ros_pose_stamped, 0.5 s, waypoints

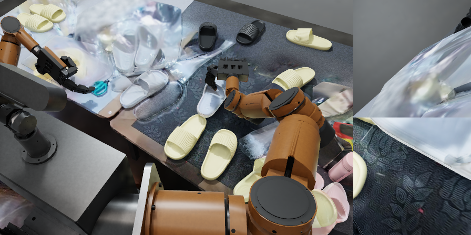R 677 -143 99, -17 12 -98, -93 30 20, 57, tips -95 -70 153, -117 -140 151, -85 -150 150, -37 -90 43, -19 -109 35. L 436 505 121, 94 0 -35, 0 -100 1, 151, tips -94 46 167, -183 208 115, -159 231 111, -37 91 42, -19 109 34. Camera -188 -390 1039, 52 28 -81, 48 -88 0
right_pose: {position: {x: 0.6768, y: -0.1433, z: 0.0987}, orientation: {x: 0.584, y: -0.805, z: -0.101, w: 0.034}}
right_gripper: {position: 0.0568}
right_thumb: {thumb_x: -0.0953, thumb_y: -0.0695, thumb_z: 0.1529}
right_index: {index_x: -0.1170, index_y: -0.1403, index_z: 0.1510}
right_middle: {middle_x: -0.0852, middle_y: -0.1502, middle_z: 0.1503}
right_ring: {ring_x: -0.0372, ring_y: -0.0903, ring_z: 0.0425}
right_little: {little_x: -0.0187, little_y: -0.1088, little_z: 0.0348}
left_pose: {position: {x: 0.4364, y: 0.5050, z: 0.1213}, orientation: {x: 0.822, y: 0.004, z: 0.570, w: 0.002}}
left_gripper: {position: 0.1510}
left_thumb: {thumb_x: -0.0942, thumb_y: 0.0461, thumb_z: 0.1669}
left_index: {index_x: -0.1832, index_y: 0.2076, index_z: 0.1150}
left_middle: {middle_x: -0.1593, middle_y: 0.2314, middle_z: 0.1112}
left_ring: {ring_x: -0.0372, ring_y: 0.0908, ring_z: 0.0422}
left_little: {little_x: -0.0187, little_y: 0.1094, little_z: 0.0344}

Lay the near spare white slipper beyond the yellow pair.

right_pose: {position: {x: 0.7284, y: -0.2236, z: 0.0725}, orientation: {x: 0.568, y: -0.816, z: -0.100, w: 0.032}}
right_gripper: {position: 0.0554}
right_thumb: {thumb_x: -0.0952, thumb_y: -0.0692, thumb_z: 0.1531}
right_middle: {middle_x: -0.0856, middle_y: -0.1507, middle_z: 0.1503}
right_ring: {ring_x: -0.0375, ring_y: -0.0906, ring_z: 0.0421}
right_little: {little_x: -0.0188, little_y: -0.1089, little_z: 0.0347}
left_index: {index_x: -0.1829, index_y: 0.2074, index_z: 0.1154}
left_middle: {middle_x: -0.1592, middle_y: 0.2314, middle_z: 0.1113}
left_ring: {ring_x: -0.0373, ring_y: 0.0909, ring_z: 0.0419}
left_little: {little_x: -0.0189, little_y: 0.1095, little_z: 0.0339}
